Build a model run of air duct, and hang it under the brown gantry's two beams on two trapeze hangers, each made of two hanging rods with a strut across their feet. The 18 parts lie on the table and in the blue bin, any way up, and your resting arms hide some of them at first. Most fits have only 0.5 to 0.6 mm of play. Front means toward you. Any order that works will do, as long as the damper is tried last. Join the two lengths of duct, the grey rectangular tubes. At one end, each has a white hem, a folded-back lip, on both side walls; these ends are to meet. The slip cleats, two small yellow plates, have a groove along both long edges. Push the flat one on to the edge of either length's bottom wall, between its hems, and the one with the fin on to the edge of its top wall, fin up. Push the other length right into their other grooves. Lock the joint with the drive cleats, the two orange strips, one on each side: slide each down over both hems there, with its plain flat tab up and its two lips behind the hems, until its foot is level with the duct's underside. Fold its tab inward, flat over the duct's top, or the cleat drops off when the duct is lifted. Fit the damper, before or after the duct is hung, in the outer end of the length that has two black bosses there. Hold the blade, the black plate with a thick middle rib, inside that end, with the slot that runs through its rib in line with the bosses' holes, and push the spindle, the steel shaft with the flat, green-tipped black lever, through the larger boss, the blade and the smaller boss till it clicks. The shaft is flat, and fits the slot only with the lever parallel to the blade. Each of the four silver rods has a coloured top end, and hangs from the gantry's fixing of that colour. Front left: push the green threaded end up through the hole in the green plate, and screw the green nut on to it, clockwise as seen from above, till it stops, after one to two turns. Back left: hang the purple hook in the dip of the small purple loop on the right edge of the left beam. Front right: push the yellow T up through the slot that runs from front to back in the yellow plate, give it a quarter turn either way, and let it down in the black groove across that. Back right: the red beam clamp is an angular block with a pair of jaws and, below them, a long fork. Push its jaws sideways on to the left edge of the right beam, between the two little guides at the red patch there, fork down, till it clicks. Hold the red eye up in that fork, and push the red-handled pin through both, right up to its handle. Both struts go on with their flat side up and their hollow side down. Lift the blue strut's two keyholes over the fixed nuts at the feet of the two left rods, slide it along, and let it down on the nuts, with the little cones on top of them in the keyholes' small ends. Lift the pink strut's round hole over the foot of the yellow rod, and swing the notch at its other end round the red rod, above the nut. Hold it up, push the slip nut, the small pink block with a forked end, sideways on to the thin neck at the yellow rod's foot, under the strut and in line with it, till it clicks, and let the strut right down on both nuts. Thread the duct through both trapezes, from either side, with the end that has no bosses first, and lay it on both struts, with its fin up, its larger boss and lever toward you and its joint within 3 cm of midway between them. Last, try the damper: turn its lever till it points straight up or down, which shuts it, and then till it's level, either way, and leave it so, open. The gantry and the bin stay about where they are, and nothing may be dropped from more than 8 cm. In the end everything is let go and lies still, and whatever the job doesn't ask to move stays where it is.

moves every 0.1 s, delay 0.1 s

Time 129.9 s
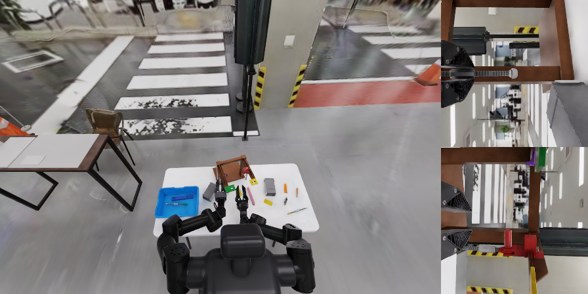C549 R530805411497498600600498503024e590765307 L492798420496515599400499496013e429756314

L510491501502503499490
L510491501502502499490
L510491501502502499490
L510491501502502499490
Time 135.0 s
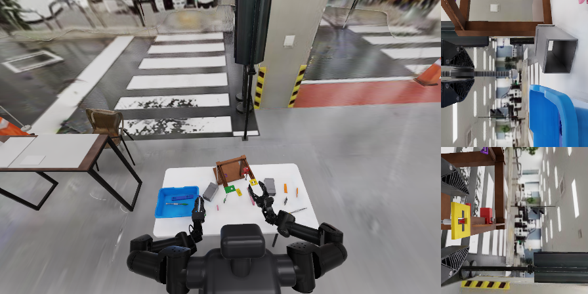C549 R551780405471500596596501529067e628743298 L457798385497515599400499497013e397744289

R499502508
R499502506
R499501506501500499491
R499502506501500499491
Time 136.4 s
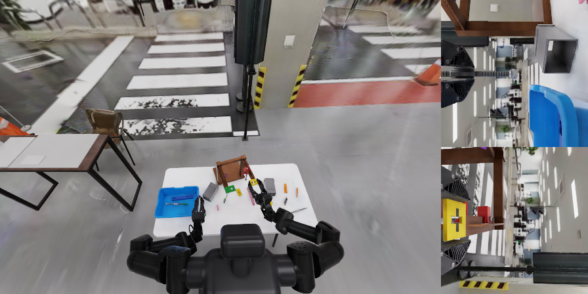C549 R550780409471500596596500529051e625744300 L457798385497515599400499497013e397744289

hold
hold
hold
hold
R500500500500501500460
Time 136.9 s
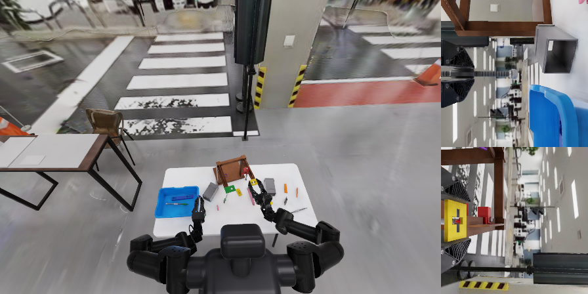C549 R550780409471500596596500529048e625744300 L457798385497515599400499497013e397744289

R500500500500501500460
R500500500500500500460
R500500500500500500460
R500500500500500500460
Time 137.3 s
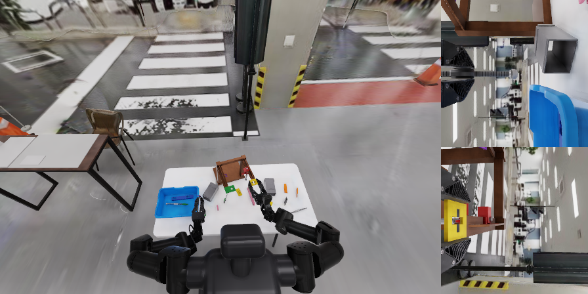C549 R550780409471500596596500529048e625744300 L457798385497515599400499497013e397744289

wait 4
R499500499
R497500498500501500490
R494500496500502500490
R492500494500503500490
R491500494500503500490
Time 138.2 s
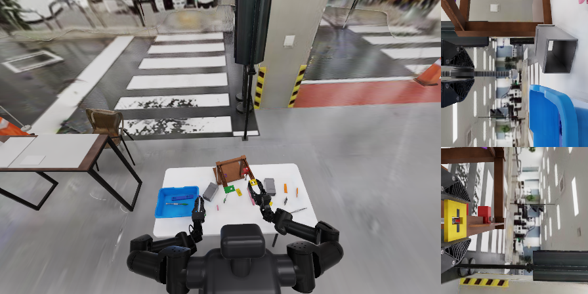C549 R549780408474500596596500526048e625745300 L457798385497515599400499497013e397744289

R490500494500503500490
R489500494
R488500494500502501490
R488500493500502501490
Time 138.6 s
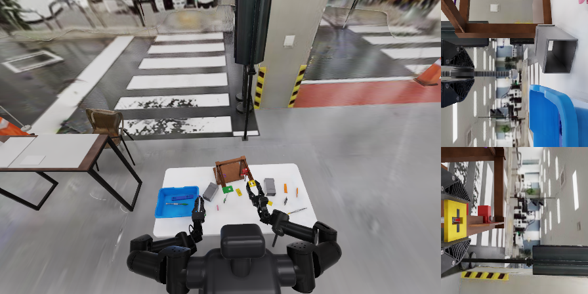C549 R546780406479499598598500521049e623747301 L457798385497515599400499497013e397744289

R487500493499502501490
R486500493499502500490
R486500493500502500490
R486500493500501500490
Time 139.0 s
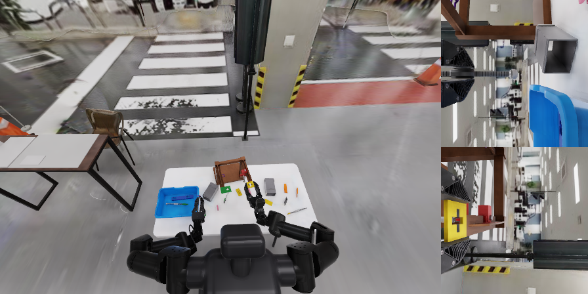C549 R543780404484500599599500516049e621749301 L457798385497515599400499497013e397744289

R486500493500501501490
R485500493500502501490
R485500493
R485500493500501500490
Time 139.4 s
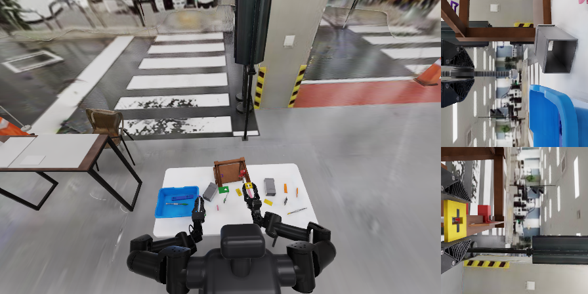C549 R540780403488500599599500512049e618751302 L457798385497515599400499497013e397744289

R484500493500501500490
R484500493500501501490
R484500493500501501490
R484500493499501501490
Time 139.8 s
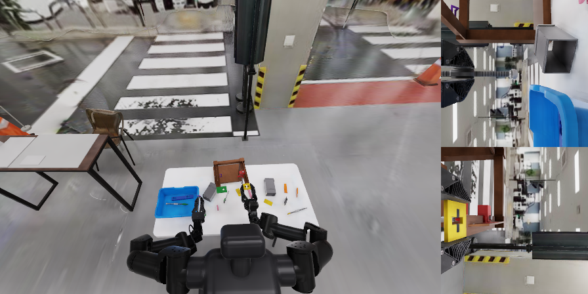C549 R537780401492499600600500508049e615754303 L457798385497515599400499497013e397744289

R484500493499501501490
R484500493500501500490e488510498
R484500494500501500490e488510497
R488500495
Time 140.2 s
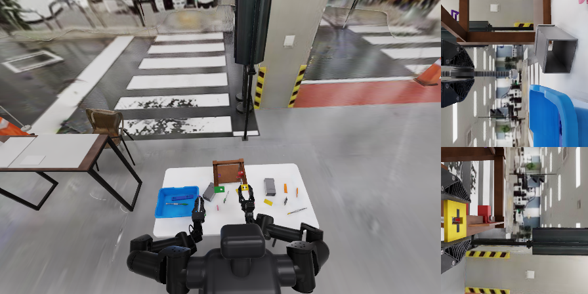C549 R534780399496500600600499504049e611756303 L457798385497515599400499497013e397744289

R488500496500500501490
R487500495
R488500495500500501490
R489500496
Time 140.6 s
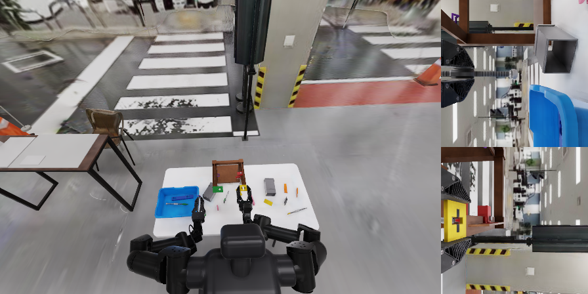C549 R532780398498500600600500502049e609758303 L457798385497515599400499497013e397744289

R489500496500500500490
R490500497
R492500497
R494500498
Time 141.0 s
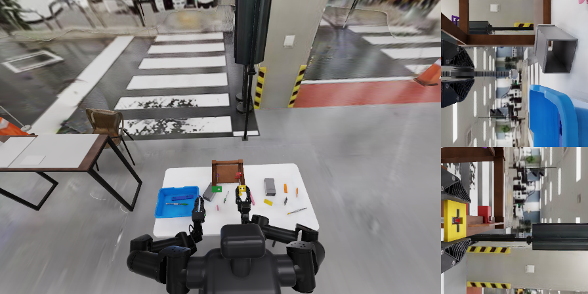C549 R530780398500500600600500500048e607759303 L457798385497515599400499497013e397744289

R494500498
R494500498
R494500498
R494500498
R494500498
R496500499
R498500499500499500490
R499500500
R500500500500500500490
R500500500500500500518
R500500500500500500518
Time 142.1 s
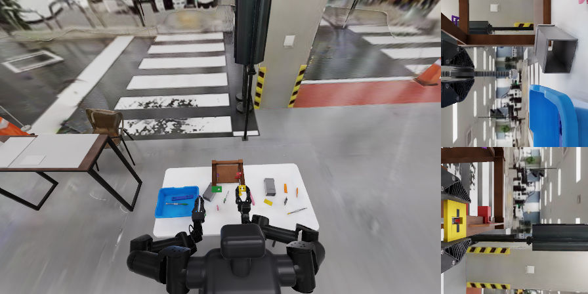C549 R530780398499500600600500501049e607759303 L457798385497515599400499497013e397744289

R500500500500500500516e499503496
R500501500500500500507e499503496
R499501499
hold
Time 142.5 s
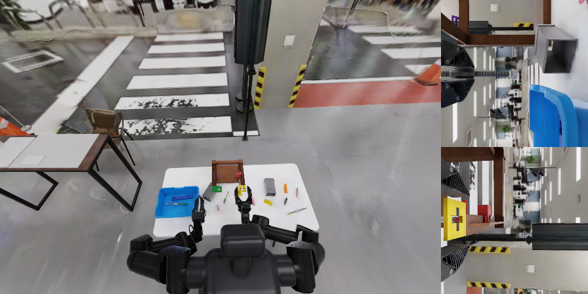C549 R531780398500500600600500500065e607760302 L457798385497515599400499497013e397744289

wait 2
R499500495
R499500491
R500501483
R501502479
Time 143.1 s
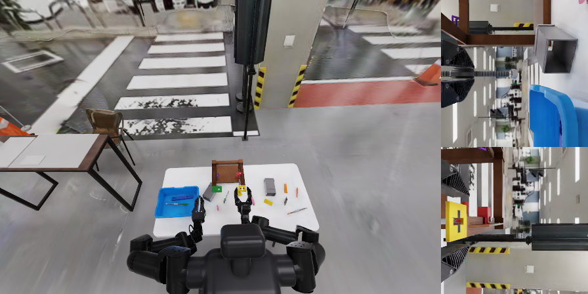C549 R530779396499499600600500501065e608760301 L457798385497515599400499497013e397744289

R500503483e502505485
R500502486e501506484
R501501487
R501501488
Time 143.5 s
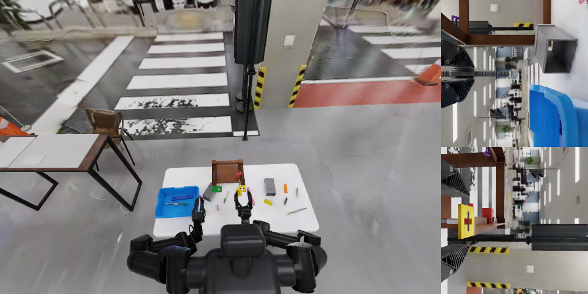C549 R530780388499499600600500501065e609761296 L457798385497515599400499497013e397744289

R501501491
R501502491
R500501494e499505488
R500502494e499506487
